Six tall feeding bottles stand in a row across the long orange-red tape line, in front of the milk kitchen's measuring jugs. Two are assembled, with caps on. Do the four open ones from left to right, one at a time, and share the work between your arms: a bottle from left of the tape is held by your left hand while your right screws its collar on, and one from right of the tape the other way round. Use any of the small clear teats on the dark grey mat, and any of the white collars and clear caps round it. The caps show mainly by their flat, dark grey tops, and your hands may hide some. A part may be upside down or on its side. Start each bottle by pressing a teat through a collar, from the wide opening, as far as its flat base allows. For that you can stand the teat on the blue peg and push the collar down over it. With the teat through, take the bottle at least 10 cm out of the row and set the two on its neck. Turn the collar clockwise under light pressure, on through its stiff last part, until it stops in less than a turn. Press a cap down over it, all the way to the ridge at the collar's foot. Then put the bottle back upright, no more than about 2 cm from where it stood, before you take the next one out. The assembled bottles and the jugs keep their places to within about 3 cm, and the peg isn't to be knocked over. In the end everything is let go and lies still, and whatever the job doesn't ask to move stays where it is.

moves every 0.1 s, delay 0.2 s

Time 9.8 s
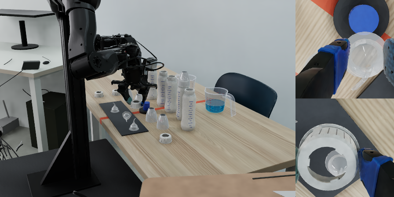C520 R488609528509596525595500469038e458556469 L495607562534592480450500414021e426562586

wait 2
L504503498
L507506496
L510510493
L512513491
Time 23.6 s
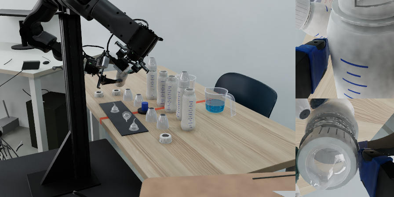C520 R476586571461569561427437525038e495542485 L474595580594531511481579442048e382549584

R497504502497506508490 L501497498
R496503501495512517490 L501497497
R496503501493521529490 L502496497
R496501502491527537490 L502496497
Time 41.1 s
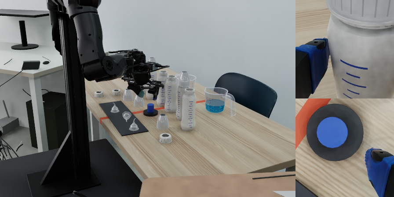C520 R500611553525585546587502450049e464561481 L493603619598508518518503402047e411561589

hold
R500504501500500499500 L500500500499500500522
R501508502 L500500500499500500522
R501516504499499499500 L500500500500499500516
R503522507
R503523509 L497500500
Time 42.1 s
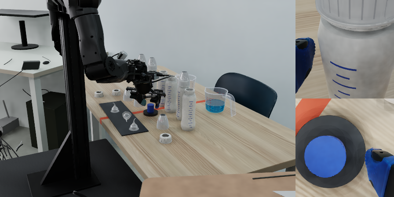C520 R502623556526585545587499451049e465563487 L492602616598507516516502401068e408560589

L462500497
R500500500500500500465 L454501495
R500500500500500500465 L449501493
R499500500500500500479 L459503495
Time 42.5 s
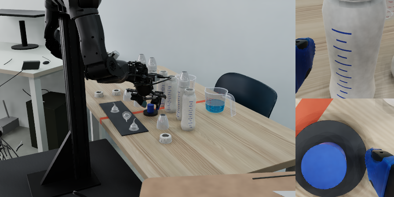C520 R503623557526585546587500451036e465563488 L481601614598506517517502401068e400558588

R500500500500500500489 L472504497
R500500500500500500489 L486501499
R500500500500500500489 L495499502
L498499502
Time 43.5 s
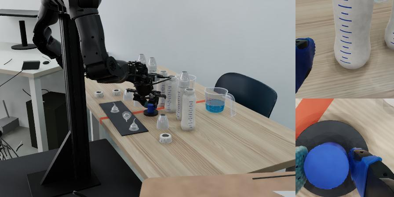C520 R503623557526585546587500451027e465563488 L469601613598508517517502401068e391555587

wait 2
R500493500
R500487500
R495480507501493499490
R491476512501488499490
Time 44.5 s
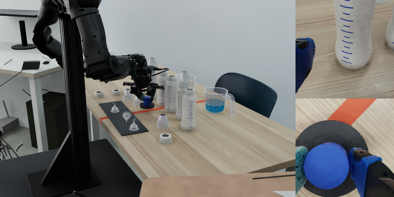C520 R498618562518585549595499468027e467563488 L469601613598508517517502402068e391555587

R501510502
R501504503
R501499503
R501499502
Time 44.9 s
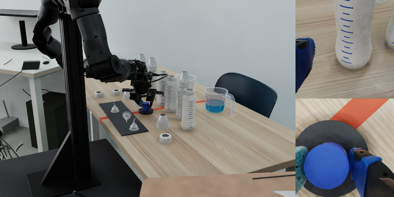C520 R497623562517586548595499469027e468563490 L469601613598508517517502402068e391555587

hold
R501498502
R501498502
hold
R501499501501500500522 L499502490500502506480
R500499501501500500523 L499504480499503511480
R500500500500500500515 L496506461498505520489
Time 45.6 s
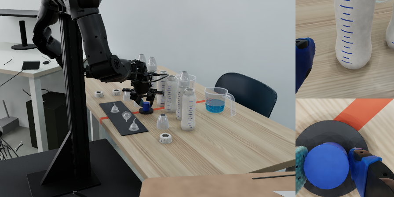C520 R498623562517585549595499470032e468563490 L469601612598511517517503401060e389554587

L493509447498506529500
R499497496 L491508432496509534500
R498492494 L489509426496510537500
R497483486 L491507423496510537500
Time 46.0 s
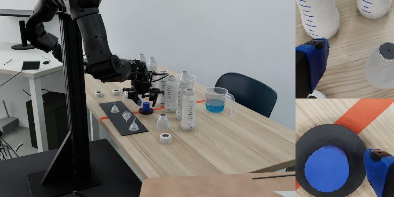C520 R497621563517585550596498470047e468562488 L468605591584554510508506400049e383550586

R495478477 L495505426496509536500
R502480463497502501510 L503504440496507527500
R508485452495503502510 L511503454497505519500
R517494437492503502505 L511506474499502510500
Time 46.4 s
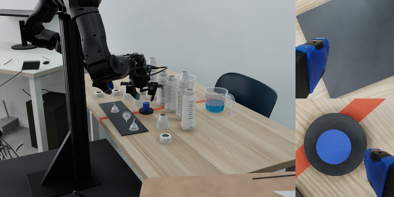C520 R497612554516585550595500470054e468559480 L462610565546589498493502400049e387554582

R520499429490503502500 L511506485499501503500
R523502424489504502500 L506504495
R523501424489504502500 L503501498
R523501425489504502500 L502500498
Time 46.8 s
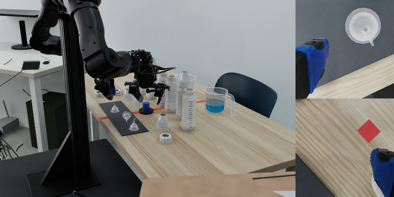C520 R503611532514590541594501466057e469552467 L464613560540592497492500400049e393559579

R523501425489504503500
R520505432490504502500
R518508442491504501500
R508511464495502502500
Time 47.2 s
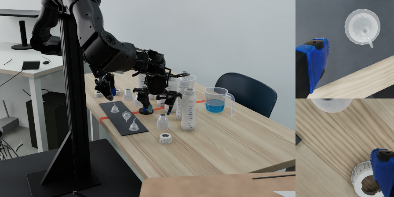C520 R512611504513595529593499462057e470541457 L464613559540592497492500400049e393559578

R504511480497502501500
R501507492
R500502497
R499501499
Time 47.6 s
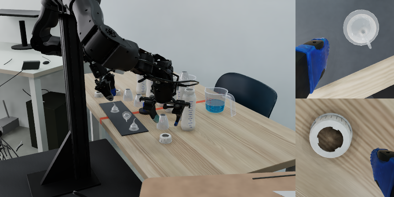C520 R514614497512596525592499460057e470539456 L464613559540592497492500400049e393559578

R499501498
R499501499
R499501499
R499501498
R499501499
hold
R499505499 L500504500
R498510498 L499508500
R497518499 L499516500
R497524500 L499522499
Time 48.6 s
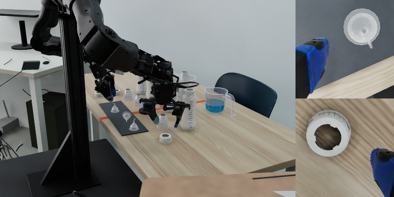C520 R514617496512596524592498460057e470541457 L464615560540592498492501400049e394559578

R498524503 L502522498
R500522506 L505520497
R502515507 L506513498
R502510506 L505508498
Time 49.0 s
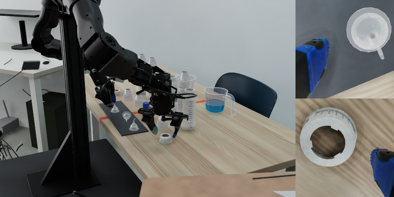C520 R513625496512596524592498460057e470544459 L465623560539592498492502400049e395560577

R502504504e506500502 L503503498
R501501502e505497500 L502500498
R502499500
R504498498
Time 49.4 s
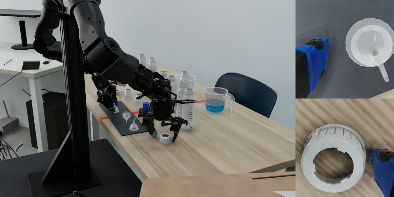C520 R512628498511596525592500461057e471547462 L466625560539592498492502400049e397561576

R503498499
R503499499500500499465 L500500499499501500469
R502499500500500500465 L500500499499501500469
R501499500500500500478 L500500501500500499482
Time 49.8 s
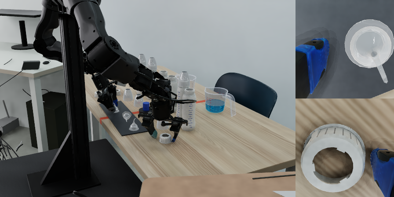C520 R513628498511596525592499461044e471546462 L466625559539592497492501400036e397561576

R500500499500500500484
R500500500500500500484
R499500500500500500484
L500500500500500500506
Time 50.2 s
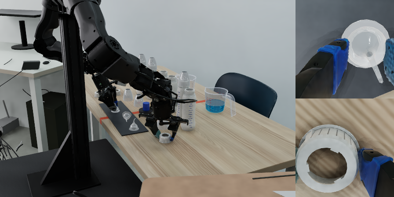C520 R514628498512596525592499461038e471546461 L466625559540591497491500400022e397561576

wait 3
R500495500 L500493500
R500489499 L500487500
R497480507500499500490 L510476500500497500500
R495472514500498500490 L518469501500494501500
R487470534501495500490 L543464502500489499500
R481471547500494499490 L564462502500485497500
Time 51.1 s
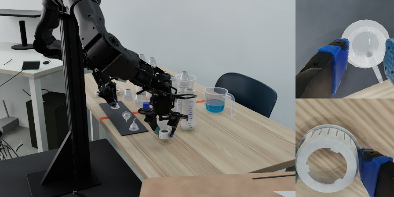C520 R512620501511597524592499461038e471544460 L469616559537593499497500400022e402563574

R478475556502493499490 L566469502500485495500
R479478558503493500490 L557479500499488495500
R484484544503494500490 L535492500499493497500e533500500
R491488532503496499490 L518500499500497499500e519499507
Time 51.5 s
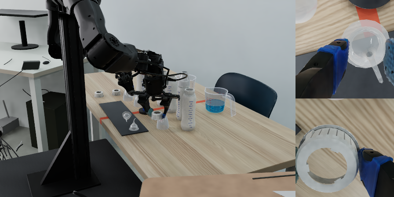C520 R505612516509597523594499467038e472545461 L489608560539592506514501401022e414566571

R496495515 L507502501
R498498507 L503500502
R499499502 L501499501
R500499502
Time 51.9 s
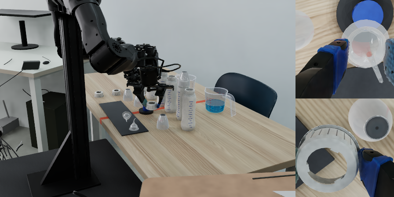C520 R503609524509596525595499470038e472549465 L493607560540592507517500401022e421566571

hold
hold
hold
hold
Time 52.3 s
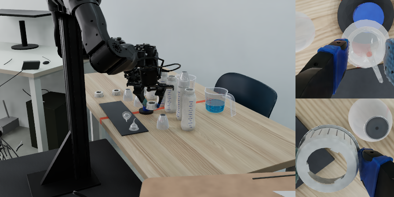C520 R503609524509596526596499470038e472549465 L493608560540592507517500402022e422566571

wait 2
L503503500
L506506500
L509511498
L513514497
L511514497
L508512497e509499504
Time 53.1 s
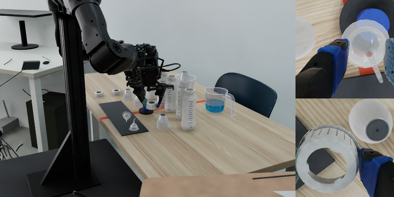C520 R503609524509596526596499470038e472549465 L496613560539592508517502402022e424565571

L504508498e506499506
L502504501
L501502503
hold
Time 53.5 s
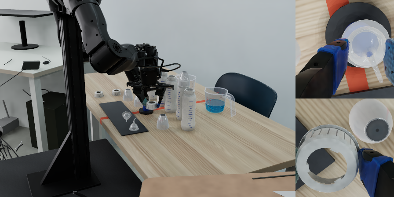C520 R503609524509596526596499470038e472549465 L498615559540592507517500401022e426565571

hold
hold
L500500500500500500527
L500500500500500500527
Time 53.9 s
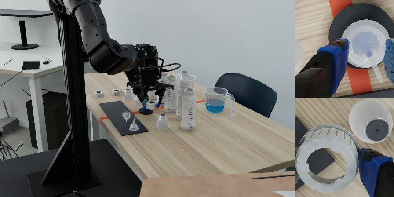C520 R503609524509596526596499470038e472549465 L498616559539592507517500402027e426565571

L500500500500500500516
hold
hold
hold
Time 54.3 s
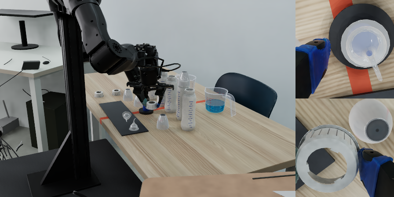C520 R503609524509596526596499470038e472549465 L498616559539592507517500402047e426565571

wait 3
L498495499
L496491499
L491481500500500498500
L486475502
R496499509 L481478516503498488509
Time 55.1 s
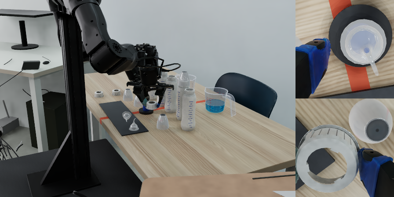C520 R503609524509596526596499470038e472549466 L497611559541591507518500402047e423565573

R492497517 L478482531506497479509
R484493536502499500490 L467494547508495474505
R479491548 L465502556509494469500e424480508
R473488561503497501490 L461508555510495471500e437477502
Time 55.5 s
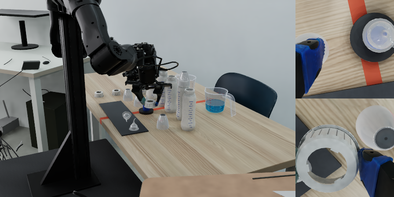C520 R499608532510597524595497470038e473554473 L492600573573567517522500403056e406562577

R471487567502497501490 L460512549508494475500
R475492558502498501490 L470511534505496483500
R479499547 L480508523503497490500
R488505526 L491504510501499495500
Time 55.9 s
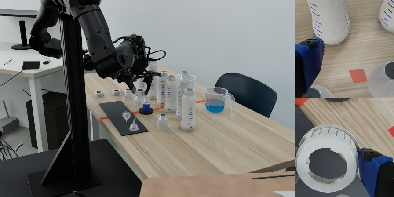C520 R489604555509596526596498473038e473560487 L482601590589535528529501404056e390558578

R493508513e506499509 L496503503
R498506504e507497501 L498501500
R502503499
R503502498
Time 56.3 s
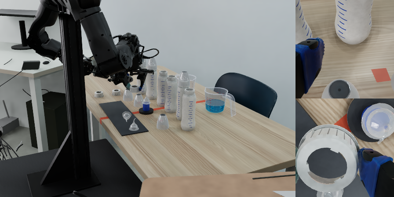C520 R486606561508596527596499474038e473561494 L480601592590532528530501404056e389557578

R501502498
R501501498
R501501498
hold
hold
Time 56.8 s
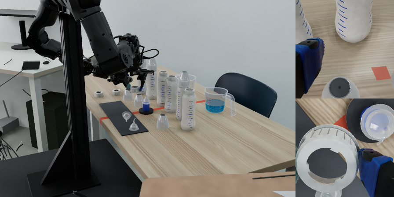C520 R486606560508596526596499473038e474561494 L480602592590533528530501405056e389557578

hold
R506501500
R512502500
R524507500
R533510500
R526517499
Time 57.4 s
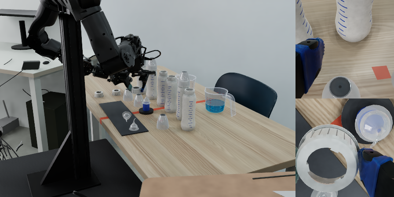C520 R490607561507596527597500474038e475560494 L480602592590533528530501405056e389557578

R516523499
R505520499
R499514500
R497506502
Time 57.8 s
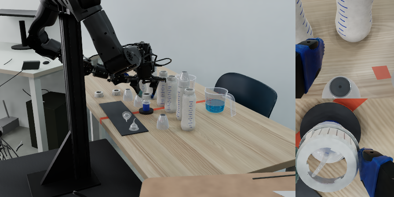C520 R498615559509596525596499472038e477559496 L480602592590533528530501405056e389557578

R496502502
R498501501
R498500501
R498500501
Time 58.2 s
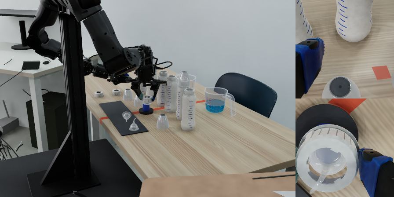C520 R498616560509596526596499472038e477560496 L480602592590533528530501405056e389557578

R498500501
R498500501
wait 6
R499500500
R498501500
R498502501
R497503501
R498505501
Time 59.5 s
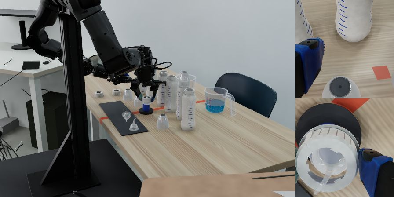C520 R497617560509596526596499473038e477560496 L480602592590533528530501405056e389557578

R499508499
R500507499
R498508498
R500500500500500500490
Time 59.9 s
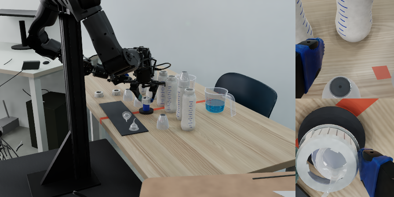C520 R497617561510596528596498473038e476560497 L480602592590533528530501405056e389557578

R500500500
hold
hold
hold
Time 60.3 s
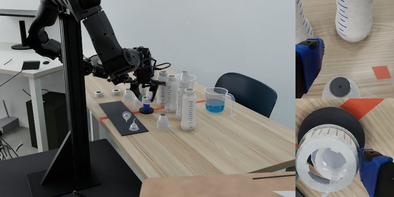C520 R497617562510596528596498473038e476560497 L480602592590533528530501405056e389557578

R500500499
R500499499
R501497499
R501495498
R501495498
R501496499
R502497499
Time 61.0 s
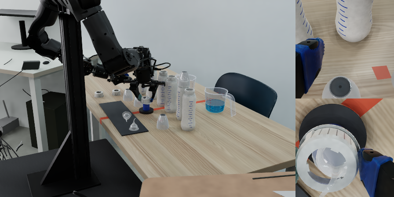C520 R497617561509596527597499474038e476560497 L480602592590533528530501405056e389557578

R503498499
R503498499
R503498499
R502498499
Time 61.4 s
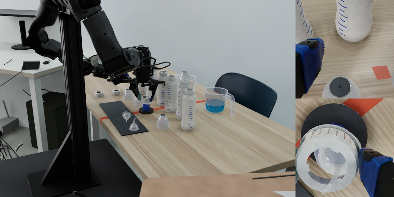C520 R497617561509596527597499474038e476560497 L480602592590533528530501405056e389557578

hold
hold
hold
hold
R501501501
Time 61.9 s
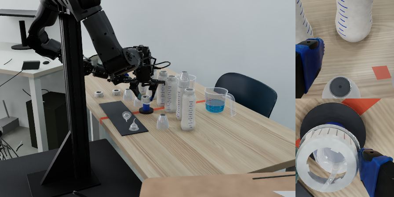C520 R497616561509596527597498474038e476560497 L480602592590533528530501405056e389557578

R501502502
R500505502
R500507502
R499505503
R498504503
R498506502
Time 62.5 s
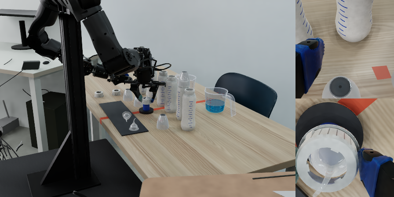C520 R497618561509596527596499473038e476560497 L480602592590533528530501405056e389557578

R498507502
R497507501
R496508500
R496507500
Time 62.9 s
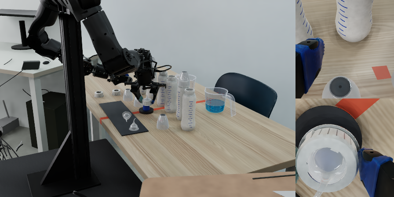C520 R498620561510596528596498472038e476560497 L480602592590533528530501405056e389557578

R496506500
R496505500
R496504500
R496503500
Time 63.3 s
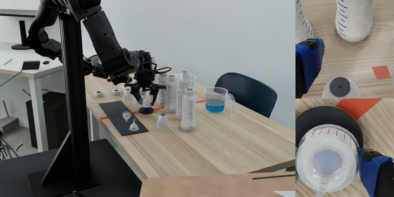C520 R498621561510596528596498472038e476560498 L480602592590533528530501405056e389557578

R496503500
R496503500
R496503500
R496503499
